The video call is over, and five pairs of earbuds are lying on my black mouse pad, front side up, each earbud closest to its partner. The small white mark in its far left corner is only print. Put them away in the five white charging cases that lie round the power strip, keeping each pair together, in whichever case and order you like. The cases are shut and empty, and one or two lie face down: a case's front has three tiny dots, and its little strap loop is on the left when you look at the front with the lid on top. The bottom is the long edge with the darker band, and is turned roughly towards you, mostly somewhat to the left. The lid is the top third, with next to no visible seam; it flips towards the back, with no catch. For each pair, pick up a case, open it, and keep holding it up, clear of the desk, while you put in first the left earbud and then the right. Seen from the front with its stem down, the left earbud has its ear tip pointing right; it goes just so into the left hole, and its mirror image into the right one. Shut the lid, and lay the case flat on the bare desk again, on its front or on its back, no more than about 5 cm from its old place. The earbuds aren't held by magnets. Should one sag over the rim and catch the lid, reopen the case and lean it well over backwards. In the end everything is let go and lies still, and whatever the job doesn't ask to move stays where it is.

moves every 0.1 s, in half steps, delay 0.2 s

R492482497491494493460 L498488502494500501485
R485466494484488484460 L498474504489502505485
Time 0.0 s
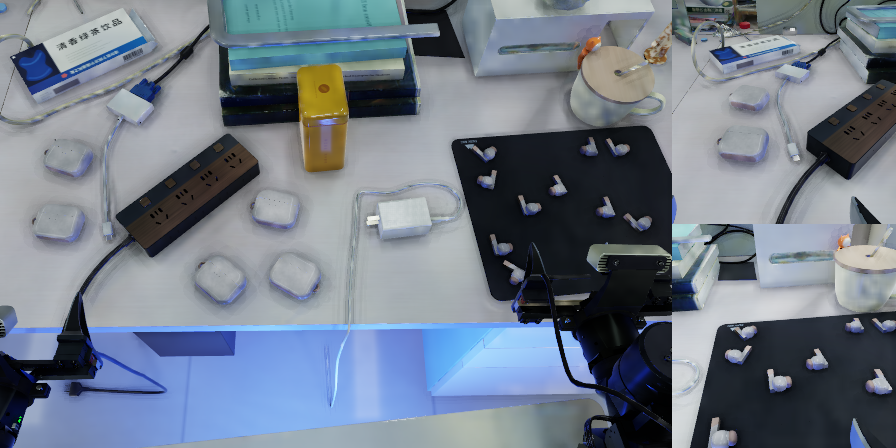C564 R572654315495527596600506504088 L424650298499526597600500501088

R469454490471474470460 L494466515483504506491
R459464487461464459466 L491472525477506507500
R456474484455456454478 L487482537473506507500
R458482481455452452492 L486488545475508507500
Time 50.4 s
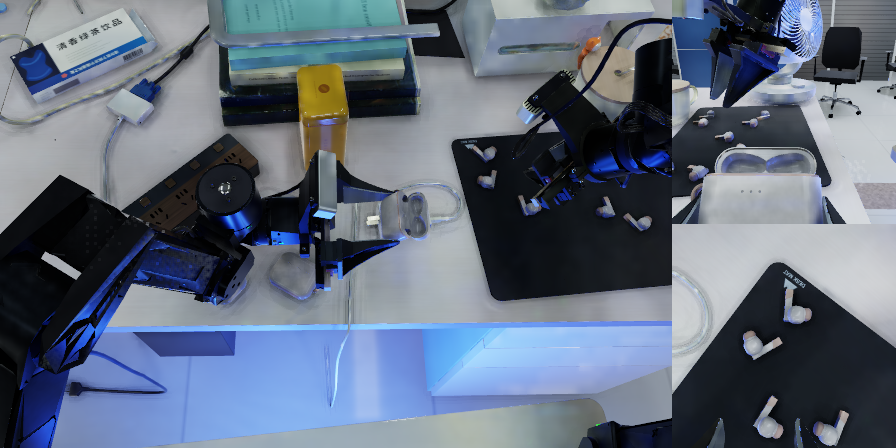C564 R572657343470585544580497560035 L522652323600495502502499400059

R558534505524532519500
R542534503520524515500
R520526502515512508500
R508522503509506505500
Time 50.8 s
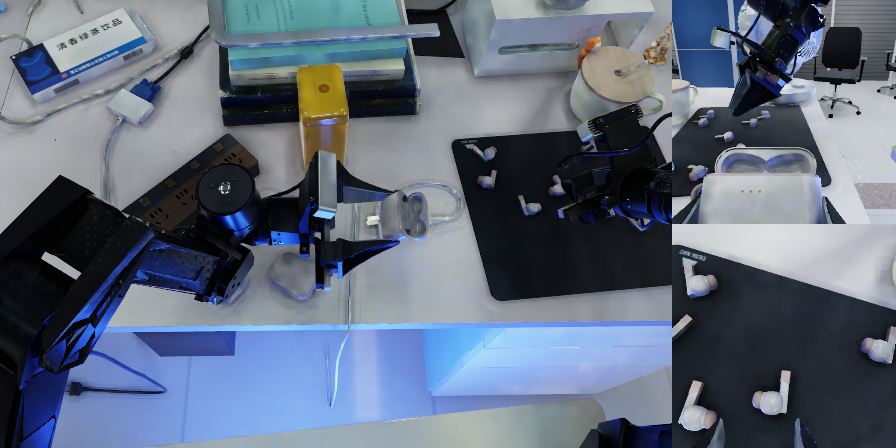C564 R584666342474575561593501538035 L522652323600495502502499400059

R500510504506500503500
hold
R498496502
R498496502
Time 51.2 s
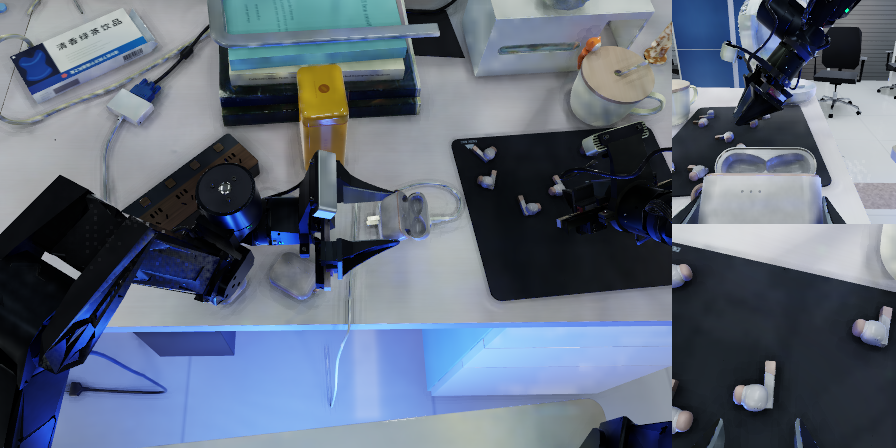C564 R585669342475573564594501535035 L522652323600495502502499400059

hold
hold
hold
hold
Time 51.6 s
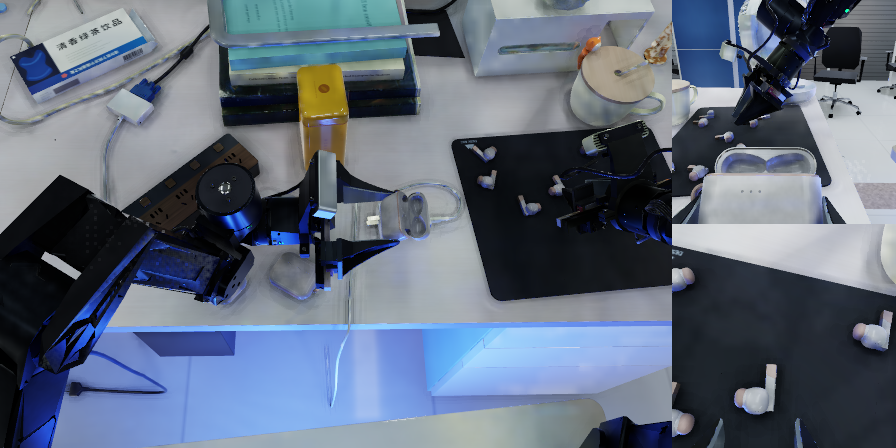C564 R585669342474572564593501536035 L522652323600495502502499400059

R491516507502506500500
R484532514502512500500
R488538517500510498500
R498534518500508498500
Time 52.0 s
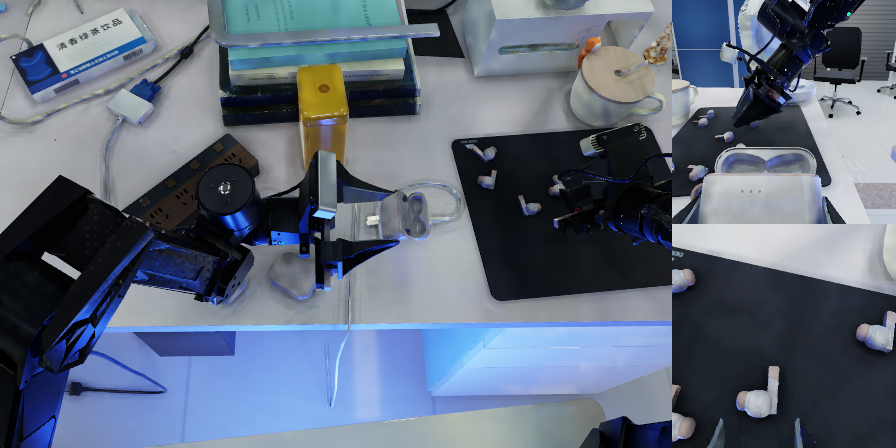C564 R583672343475572565594502534035 L522652323600495502502499400059

R503518512
R503506506
R504502502
R504502500
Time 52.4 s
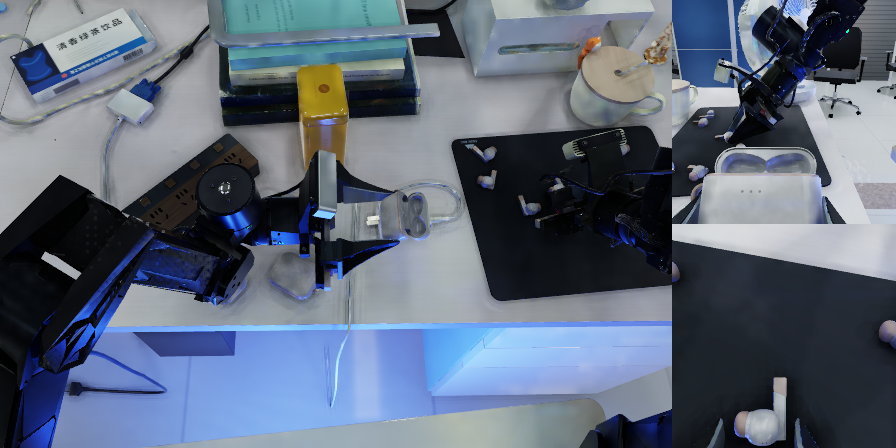C564 R582676345477572566595502532035 L522652323600495502502499400059

R504502500
R504502500498502498483
R502502500500502498483
R502502500500500500490
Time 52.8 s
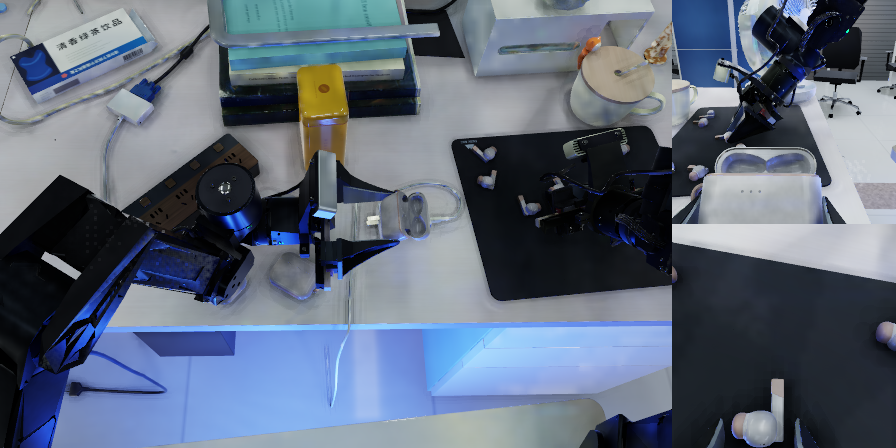C564 R583676345478572566595501531028 L522652323600495502502499400059

R500502500500500500494
R500502500500500500494
R500502500498500500494
R500502498498500500504
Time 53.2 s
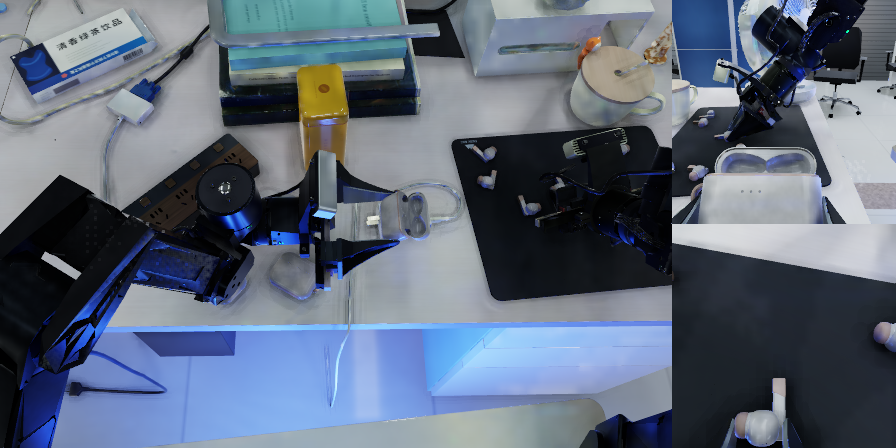C564 R583676345478572566595501531023 L522652323600495502502499400059

hold
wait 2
R498480504
R497458510496496498500
R480434518495486493500
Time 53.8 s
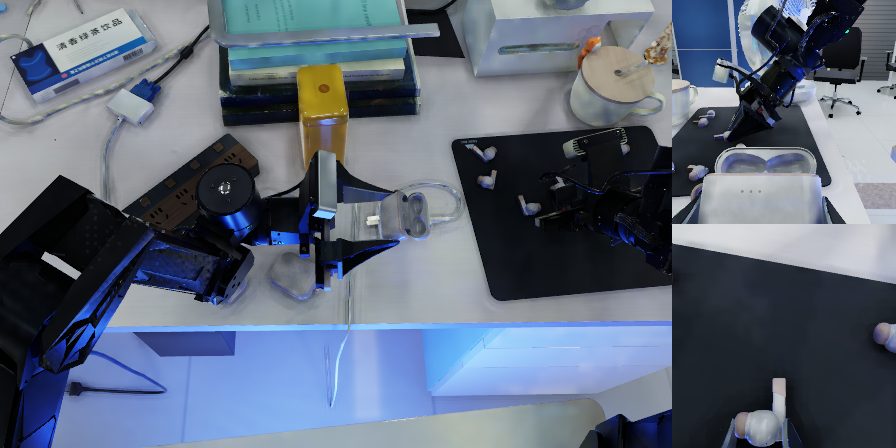C564 R583676345478573565595501531023 L522652323600495502502499400059

R465426522493478491500
R444432511488470486500
R437440502484464484500
R425444491480458479500
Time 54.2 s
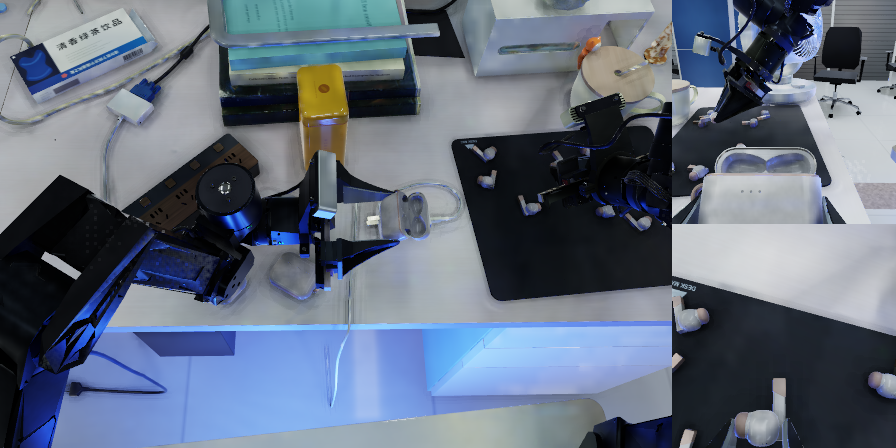C564 R577663349475577559591498542023 L522652323600495502502499400059

R421450484479454477500
R413458469477448475500
R412460461477444473500
R409462451477438473500
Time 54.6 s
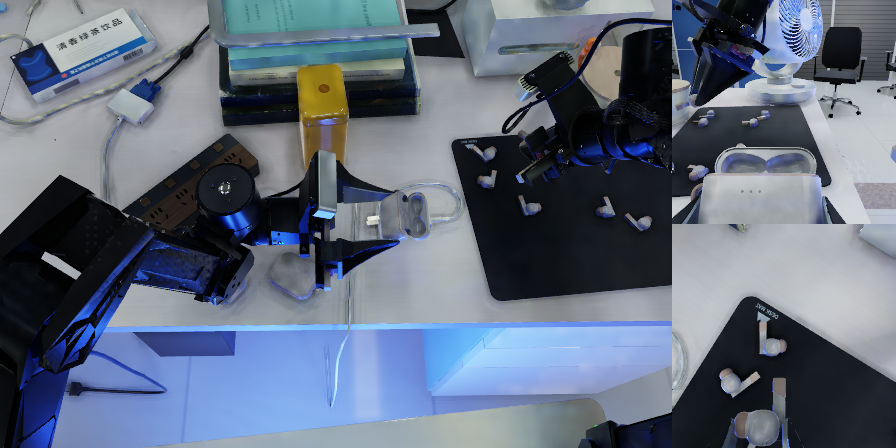C564 R562652348471587540574493567023 L522652323600495502502499400059

R411464441477434471500
R416470431477430471500
R420474426478428469500
R434486429481436473500
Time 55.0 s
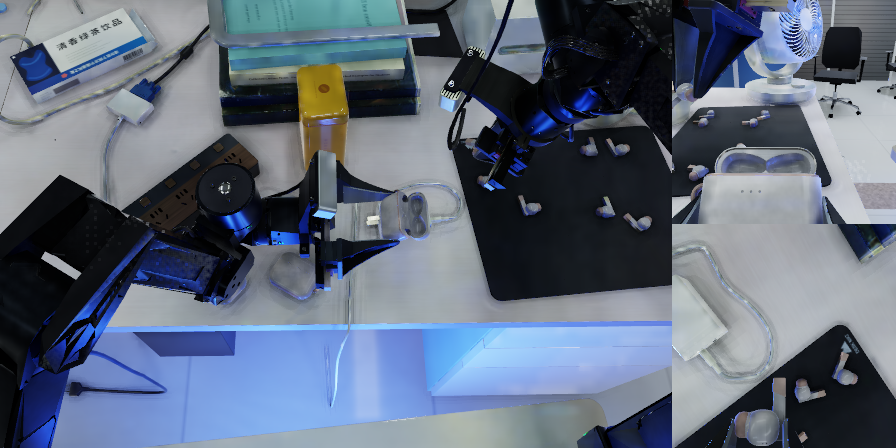C564 R543644339476596516538494592023 L522652323600495502502499400059

R446494435483442476500
R463506455490462485500
R475516471493476491500
R489510489499490496500
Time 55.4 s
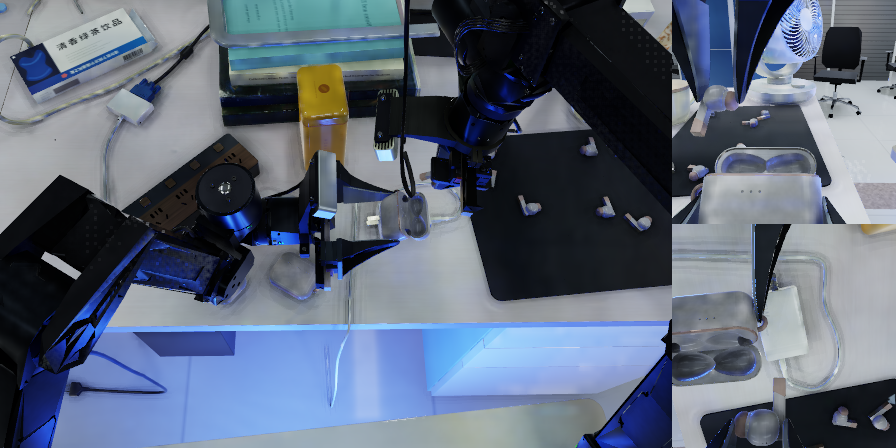C564 R532643327488599498502502600023 L522652323600495502502499400059

R497506496
hold
hold
hold
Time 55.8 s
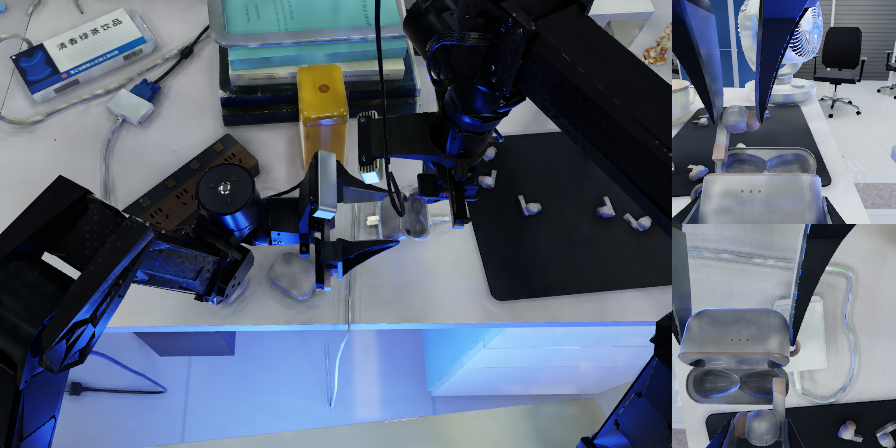C564 R531645326490599497498503600023 L522652323600495502502499400059

hold
R495502495502500500500
R493506491506500499500
R491506493
R492504501
R494504503
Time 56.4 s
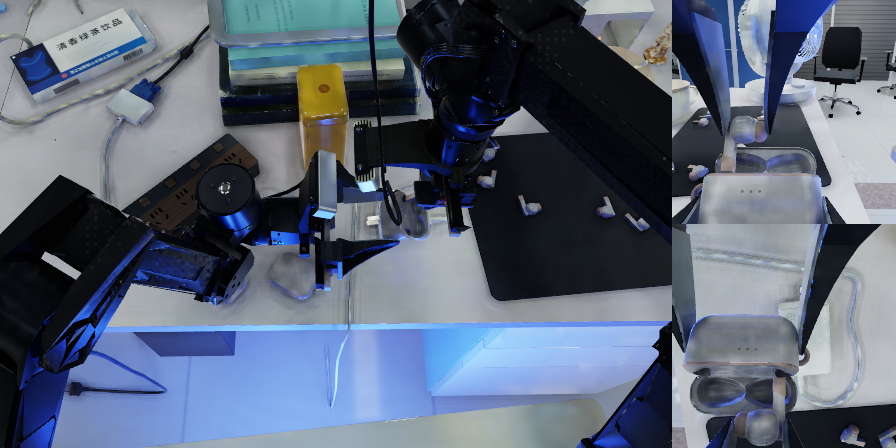C564 R529646325491600499497501600023 L522652323600495502502499400059

R494506501
R497506506
R501506512
R499508510
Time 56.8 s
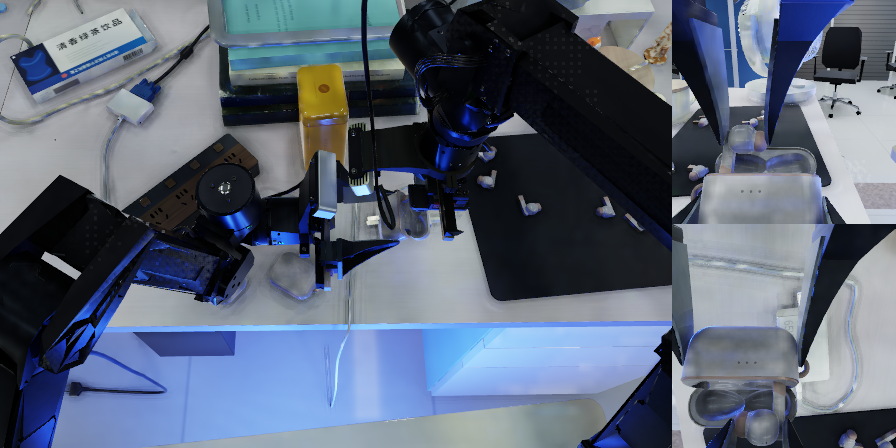C564 R528647325491600500497500600023 L522652323600495502502499400059

R495508507
R491506505
R492508503
R492508497
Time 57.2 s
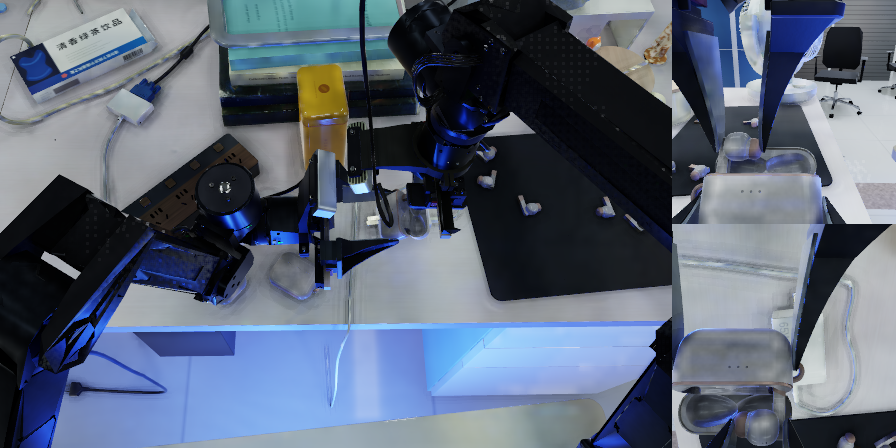C564 R528648326491600500497500600023 L522652323600495502502499400059

R493508495
R495504495
hold
hold
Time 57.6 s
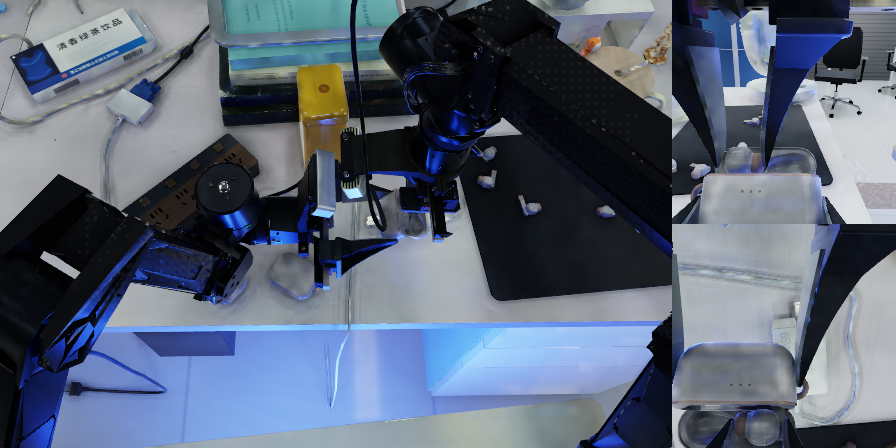C564 R527650325491600500497500600023 L522652323600495502502499400059

hold
R500498498500502502514
R500498498500502502505
hold
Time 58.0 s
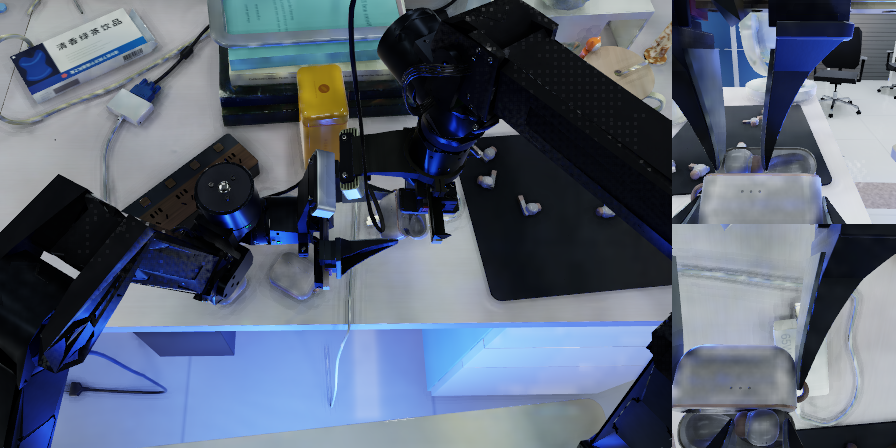C564 R527650325491600500497500600027 L522652323600495502502499400059

hold
hold
hold
hold
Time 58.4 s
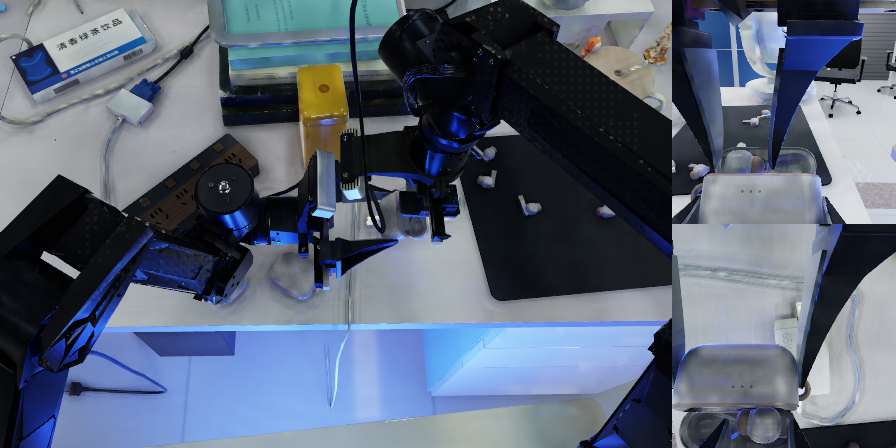C564 R527650325491600500498500600029 L522652323600495502502499400059

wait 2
R508492501
R514482502
R531472508504510502500
R545468514507520505500
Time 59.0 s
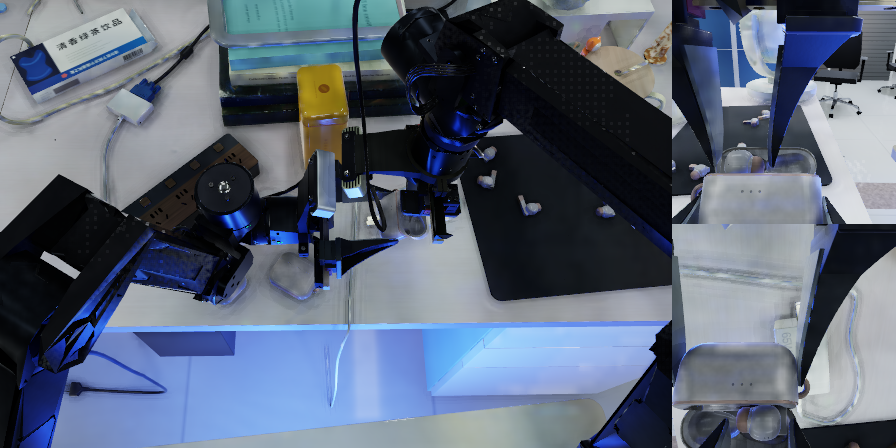C564 R528649325490600500499500600029 L522652323600495502502499400059

R560478523513542510507
R567494532518560514507
R566506536524568517500
R564510538526570519500
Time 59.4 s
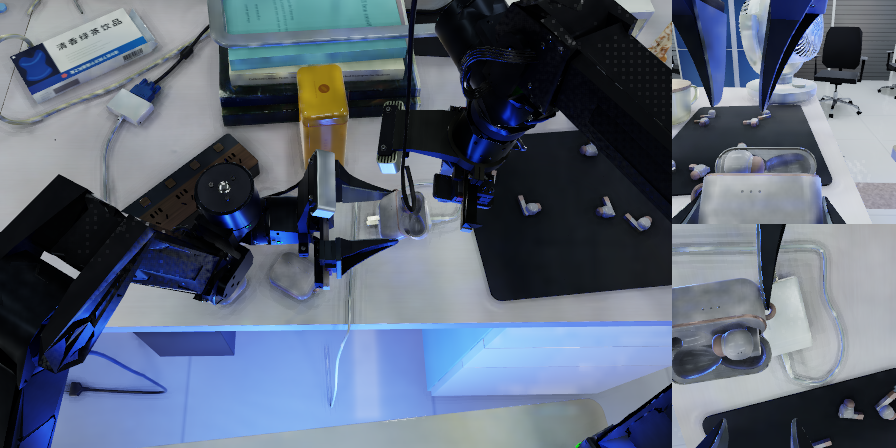C564 R539644329486598510523493597035 L522652323600495502502499400059

R564516538526570521500
R564520536527570524500
R563524530529570526500
R563526528531570528500
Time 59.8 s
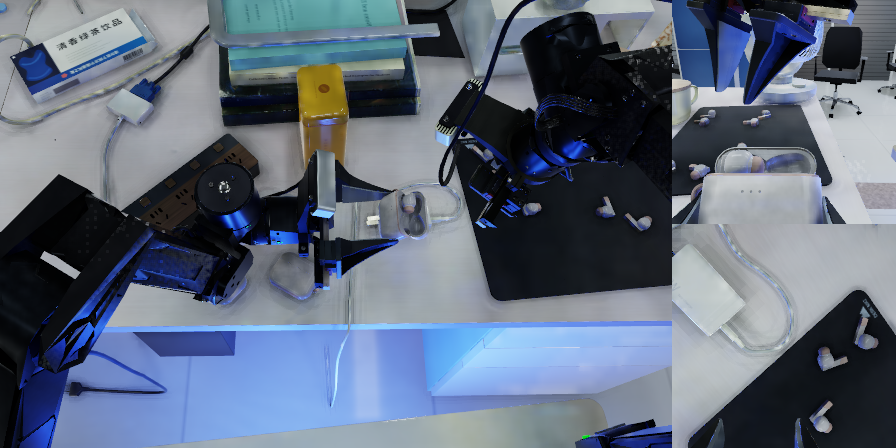C564 R552649333483593532565486575035 L522652323600495502502499400059

R564530524531566528500
R564534520531564528500
R557536513529556526500
R551538508529550524500
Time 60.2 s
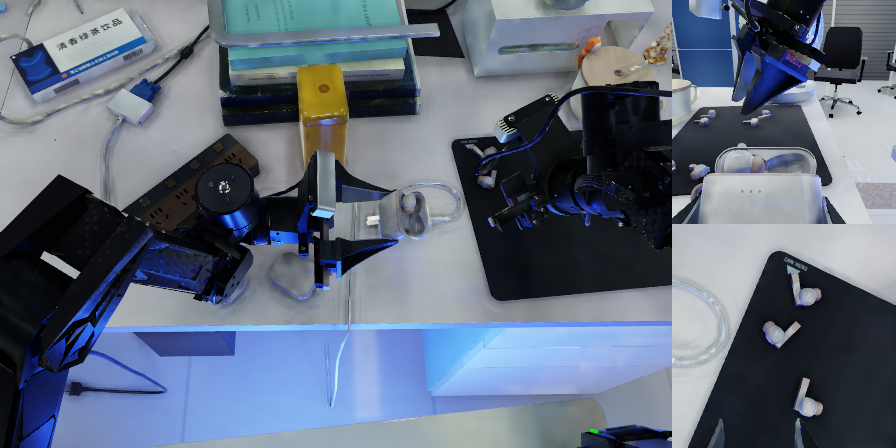C564 R564657334487584553592490539035 L522652323600495502502499400059

R539538507524538519500
R532536506520530515500
R519526506515518508500
R511518505510510503500
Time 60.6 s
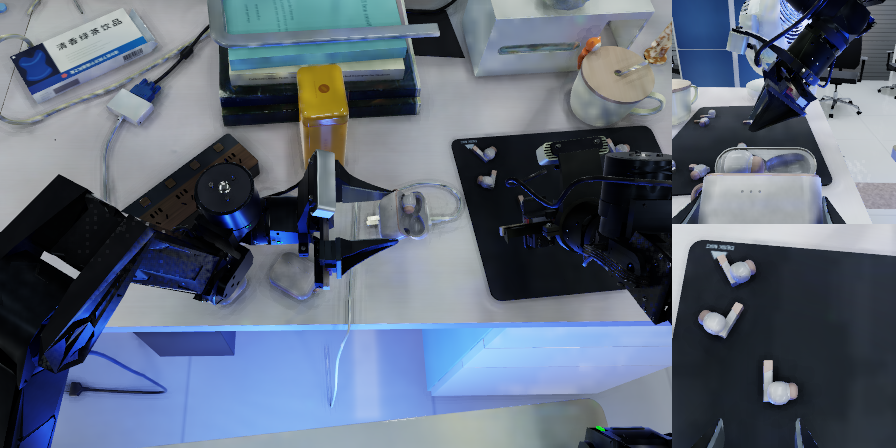C564 R571666333492575566599500513035 L522652323600495502502499400059

R507506509506504499500
R505502509
R505498509
R505498507
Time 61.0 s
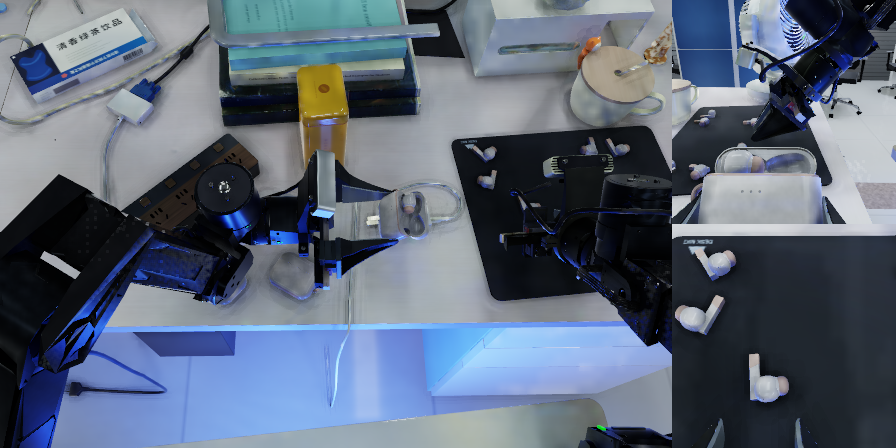C564 R572669333492573568599501510035 L522652323600495502502499400059

R505498507
R505498507
R503498504
R502498502
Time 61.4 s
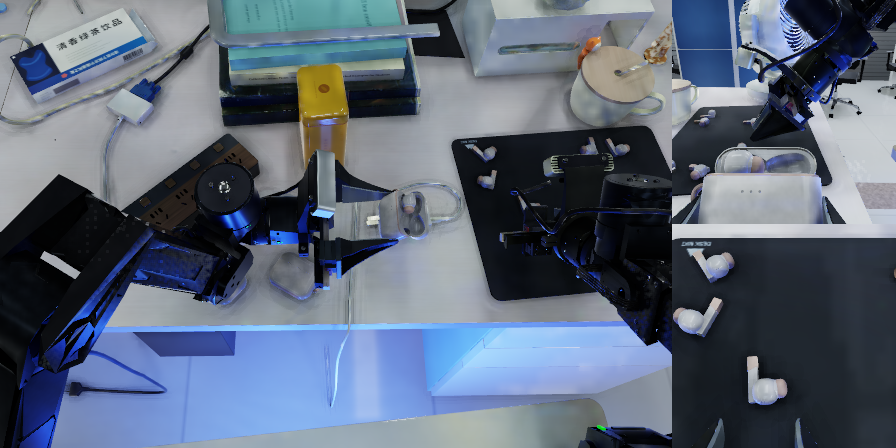C564 R572669333493573568600501509035 L522652323600495502502499400059

hold
hold
hold
R498514514502490500500
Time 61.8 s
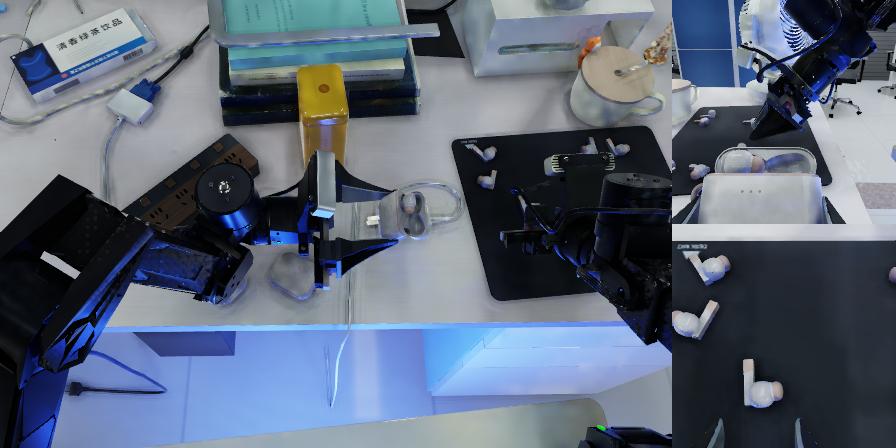C564 R573669333494572569600500509035 L522652323600495502502499400059

R499528528500480500500
R495534526502482500500
R491530521504488500500
R493516511504494502500
R496506503
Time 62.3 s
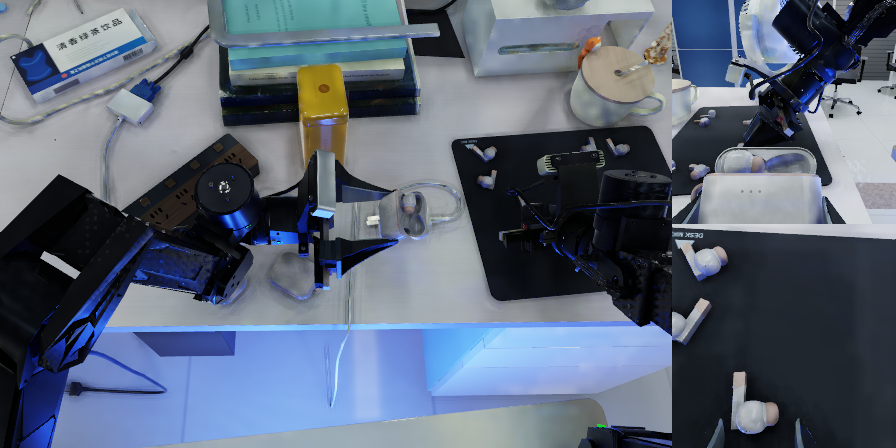C564 R573675338489572568599500517035 L522652323600495502502499400059

hold
R498502498
R496502498
R497502496498498500482
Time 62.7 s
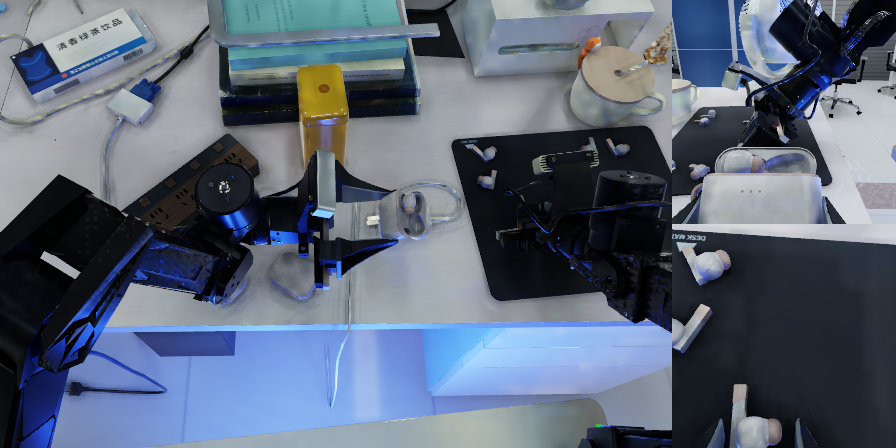C564 R572676338488572569598500518035 L522652323600495502502499400059

R499502496498500500482
R499502496498500500491
R498502498498500500494
R498502498498500500494
